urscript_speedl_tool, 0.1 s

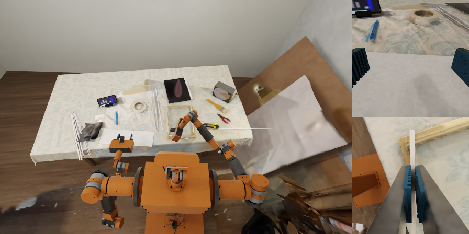R 2 1292 661, -29 96 6, 24 1 97, 3. L -374 1273 647, 1 39 92, 100 -2 0, 88. Camera 1348, 1 84 54, 100 -1 0

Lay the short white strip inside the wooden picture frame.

speedl(in_tool([-0.004, 0.040, -0.011, -0.05, -0.04, 0.24]), a=5) # right
rq_move(255) # right
speedl(in_tool([0.000, 0.000, 0.000, 0.00, 0.00, 0.00]), a=5) # left
rq_move(0) # left
